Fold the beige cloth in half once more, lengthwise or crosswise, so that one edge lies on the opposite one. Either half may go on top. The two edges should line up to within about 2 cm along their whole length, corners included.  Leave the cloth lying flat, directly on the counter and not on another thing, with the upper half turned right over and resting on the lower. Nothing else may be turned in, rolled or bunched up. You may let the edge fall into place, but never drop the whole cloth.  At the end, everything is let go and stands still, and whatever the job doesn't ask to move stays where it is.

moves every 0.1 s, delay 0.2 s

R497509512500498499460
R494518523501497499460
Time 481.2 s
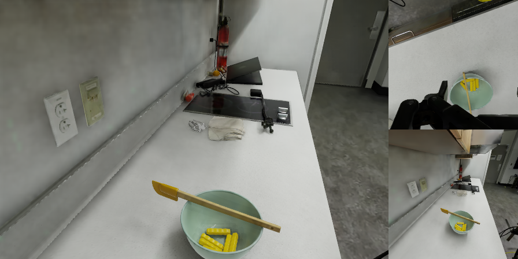C526 R570538313483598509443498418082e695464268

R491526534501495499460
R492523532501496498465
R491524536501496498474
R490523539502495498483
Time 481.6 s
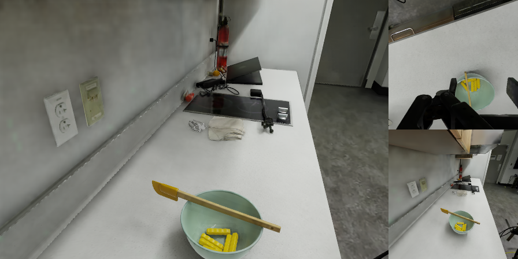C526 R568542317483598508445498417057e692461270

R489525543502495498492
R492520535502496498500
R491522536502495498500
R489522539502494498500
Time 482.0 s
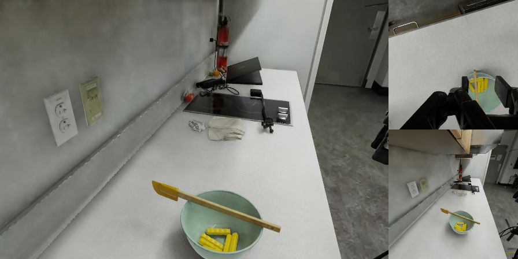C526 R566549326484598508448499415035e684456274

R487523543502494498500
R489518537501495498500
R487518539501495497500
R486518541502495497500
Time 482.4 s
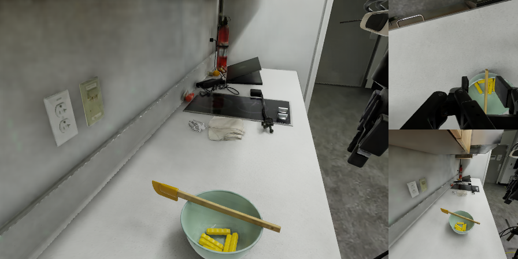C526 R564556334485598509452500413035e676453278

R484521546502494498500
R487516538502495498500
R487518540501495498500
R486519542502494498500
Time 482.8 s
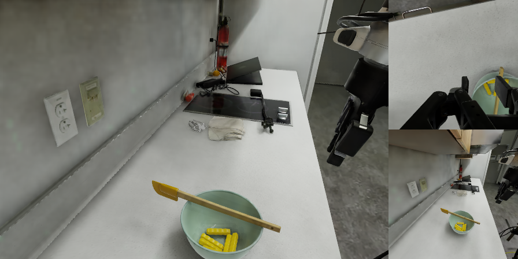C526 R561563345487599509456502410035e665450286

R484521547502494498500
R487516539502495498500
R486518541502495498500
R485518543502494498500
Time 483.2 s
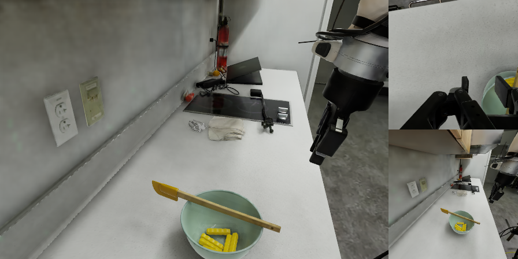C526 R559569354488599509460503408035e656449293

R484520548502494498500
R487516541502495498500
R486518543502495498500
R485519545502494498500
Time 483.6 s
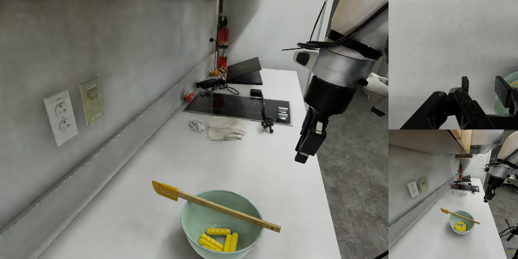C526 R556574364489599509464505407035e647449301

R484520549502493498500
R487516542502494498500
R486517544502494498500
R485517546502494498500
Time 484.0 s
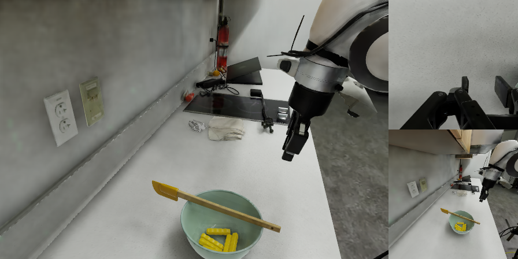C526 R553580373490599509468506405035e639452308

R484518550503493498500
R487515542502494498500
R487516544502494498500
R486516546502494498500
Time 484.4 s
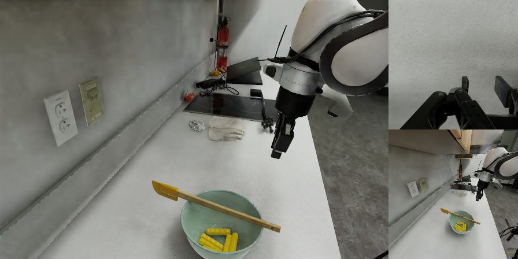C526 R550585384492599510473507404035e631455316

R484517551503493498500
R487514543502495498500
R487515544502494498500
R487515546502494498500
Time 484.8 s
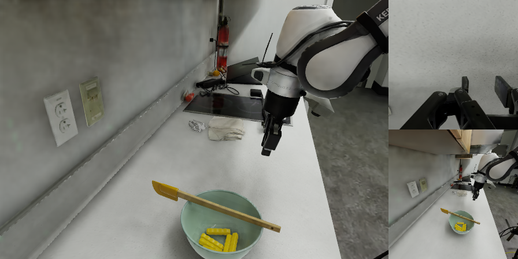C526 R547590394493599510478509403035e625460323

R486516551502493497500
R489512543502494497500
R489513545501494497500
R488513546501494496500
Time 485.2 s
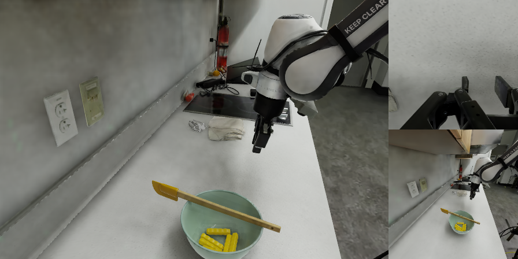C526 R543595405493599512483511402035e620466330

R487514551501493496500
R489511542501494497500
R489512544501494497500
R489512546501494496500
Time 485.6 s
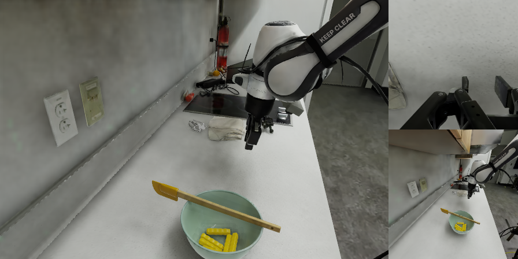C526 R540599415494599513488512401035e616472337

R487512551501493496500
R489509543501495496500
R488510545501494497500
R488511547501494496500
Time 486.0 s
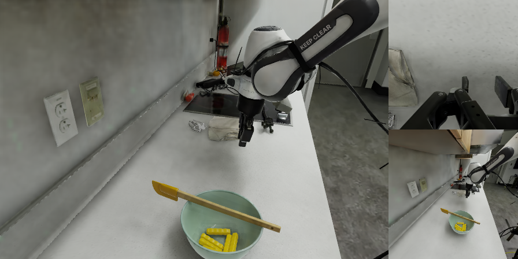C526 R537602426495599513494513401035e612480343

R487511550501493496500
R489509543501494497500
R489508541501495498500
R490506537501495498500
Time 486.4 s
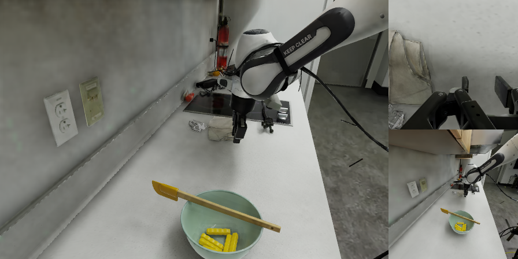C526 R534605436497599514499514401035e609489348

R491504534501496498500
R492503530501496498500
R493502526500497498500
R495502522500497498500
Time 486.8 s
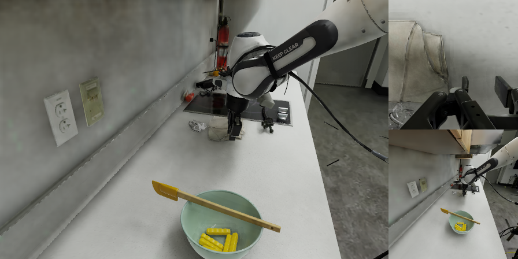C526 R532608445497599515503515401035e607498352

R495501520500497498500
R496501519500497499500
R496500518
R497500518501498499500
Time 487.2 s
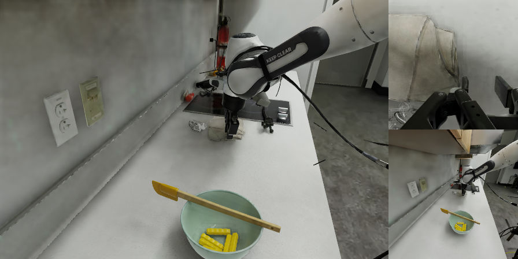C526 R530609449498599515505515401035e606504354

R498499515
R499499512
R500498509
R500497507
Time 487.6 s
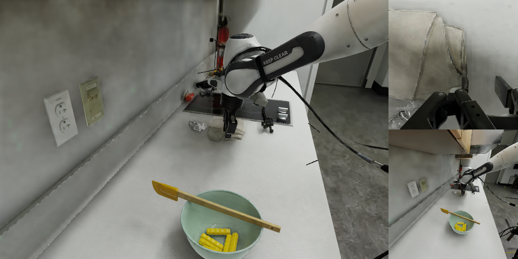C526 R529610452498599516506516401035e605508356

R501497506
R501497506
R501497505
R500499503
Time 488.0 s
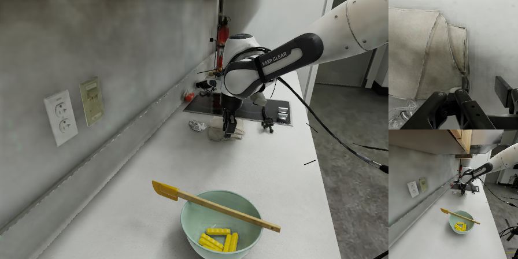C526 R529610453499599516506516401035e605510356

hold
hold
hold
hold
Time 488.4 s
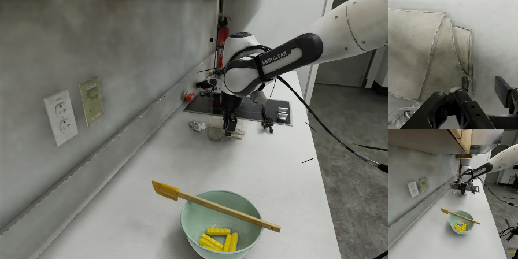C526 R529609454499599516507516402035e606511357

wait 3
R501501502
R501504503
R501505504
R501507505
R500509506
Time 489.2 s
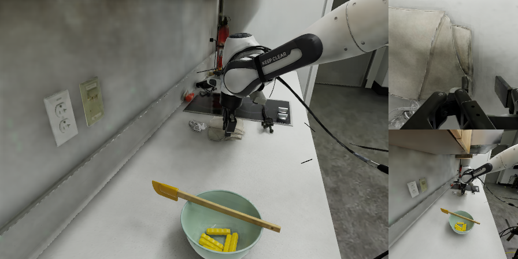C526 R529610454499599516507516401035e605511357

R500508505
R499509505501501500500
R499509505
R499508504
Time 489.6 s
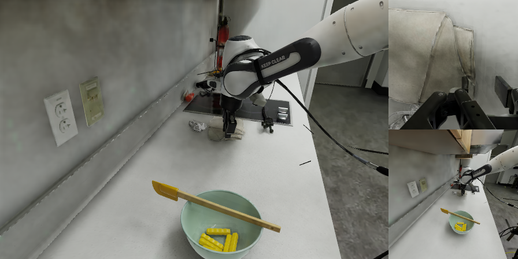C526 R529611455499599516507516401035e605513357

R500508505
R500509505
R500508505
R500509504
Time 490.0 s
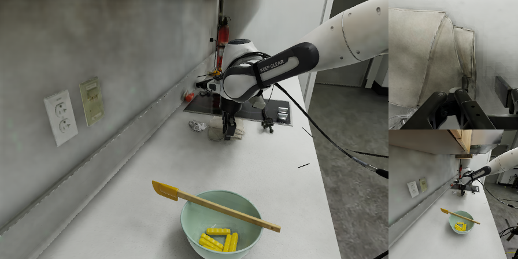C526 R529614455499599515507516401035e605516358

R499509504502502500500
R499508504
R499505504
R498503504
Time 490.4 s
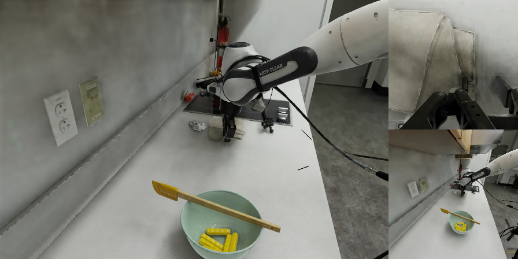C526 R530616456499599515507515401035e605518358

R498501504
R498501504
R498501504
R498501504
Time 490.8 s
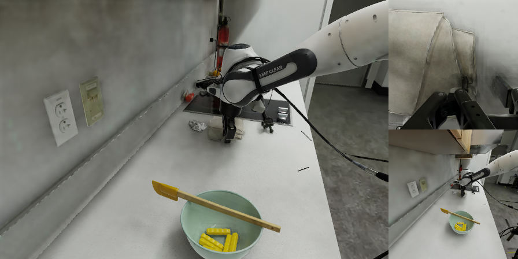C526 R530617456499599515507515401035e605519358

R498501503
R499501502
hold
hold
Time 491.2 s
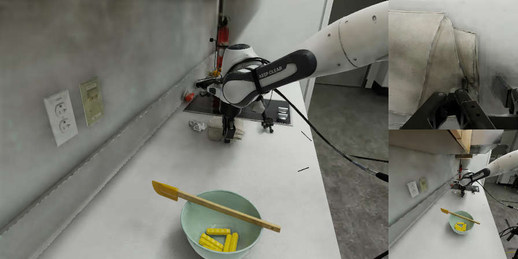C526 R529617456499599516505516401035e605519358

hold
hold
hold
hold
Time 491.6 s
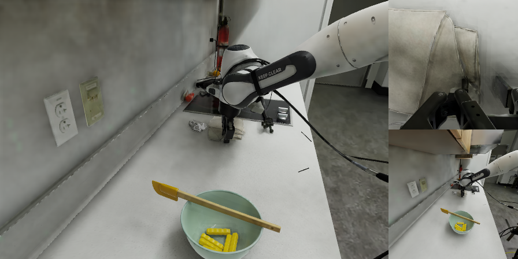C526 R529618457499598517505518402035e604519358

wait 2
R500500499500500500465
R500500499500500500465
R500500499500500500467
R501500499499500500476
R501501498499500500486
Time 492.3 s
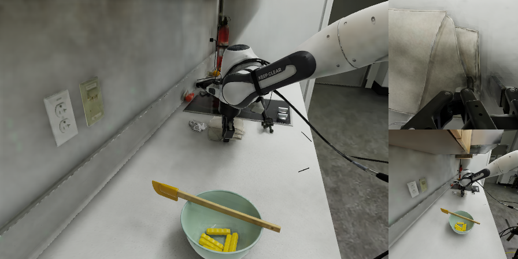C526 R529617457499598518505518402019e604519358

R501501498499500500492
R501501498499500500492
R501501498499500500492
R501501498
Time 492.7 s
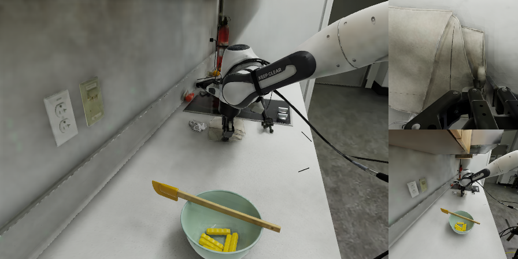C526 R529617457499598518505518402009e605518358

R501501498
R501501498
R501501498
R501500498
R501500498
R501500498
R501500498
R501500498
R501500498
R506487483497505500492
R511473468495510500492
R515461453493515500492
R516451444492517501492
R517446438491518501492
R518446433491518501492
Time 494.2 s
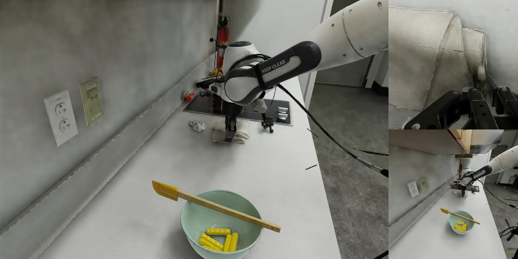C526 R531615452501599514498514401009e605512357

R519453436491518502492
R518459441491517502492
R516467450492515502492
R516469455491515503492
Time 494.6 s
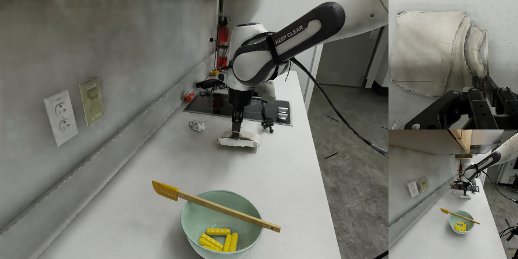C526 R535601434501600504479504402009e609491349

R516469457490516505492
R513473468492513504492
R517474479489512506492
R521474488487512508492
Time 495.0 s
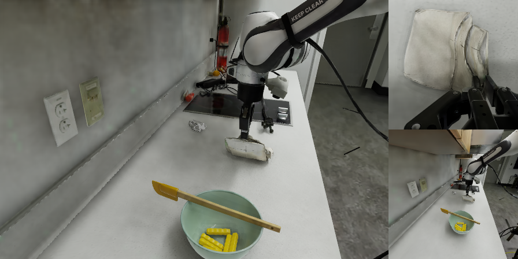C526 R539595420499600493465493407009e614480344

R525481506484511510492
R528488521483508512492
R526498532482505513492
R520507540481502514492
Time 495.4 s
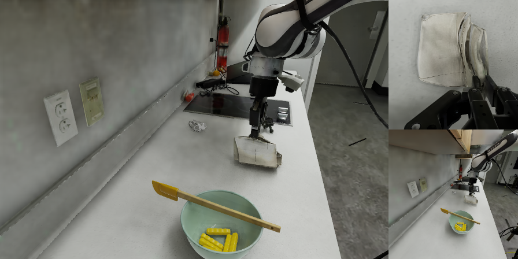C526 R546590415492597479455478413009e620475344

R511516544482501514492
R504522545484500513492
R499523541487500512492
R496520538490499510492
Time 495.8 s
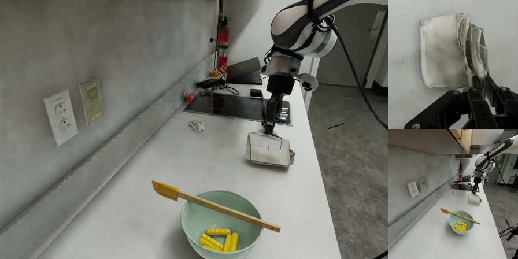C526 R557590420482591463455459421009e626479352

R494515534492499509492
R494510531494500507492
R494506529496500507492
R495505526497500506492
